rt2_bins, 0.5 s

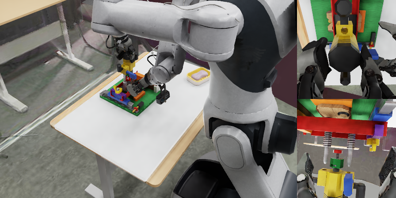R 392 33 120, 70 -14 -70, 9 99 -10, 107. L 466 0 221, 0 -26 -96, -100 1 -1, 45. Camera -219 846 883, 43 -64 -64, -83 -56 0

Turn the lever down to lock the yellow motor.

0 129 130 127 128 129 124 24 128 128 128 128 128 128 255
